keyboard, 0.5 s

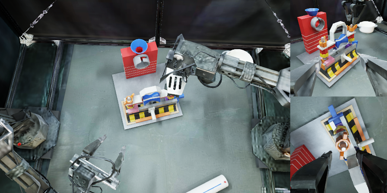R 93 758 329, 2 100 -2, -18 -2 -98, 36. L -97 733 127, 50 7 86, 87 -4 -50, 59. Camera 943, 0 93 36, 100 0 0

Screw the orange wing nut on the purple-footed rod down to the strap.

R> a1 f2 s1 k1 q59 j1
